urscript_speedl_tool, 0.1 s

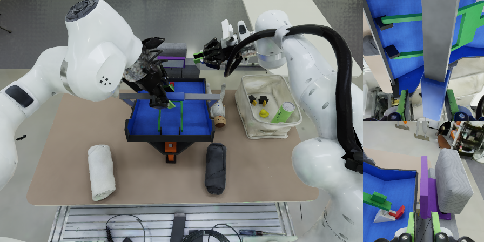R 77 574 679, -93 36 6, -2 -22 98, 20. L -23 515 424, 42 89 16, 0 -17 99, 45. Camera 897, 2 83 55, 100 -3 0

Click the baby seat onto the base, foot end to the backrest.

speedl(in_tool([0.000, 0.000, 0.000, 0.00, 0.00, 0.00]), a=5) # right
rq_move(197) # right
speedl(in_tool([0.016, -0.136, 0.042, -0.26, 0.18, 0.12]), a=5) # left
rq_move(123) # left
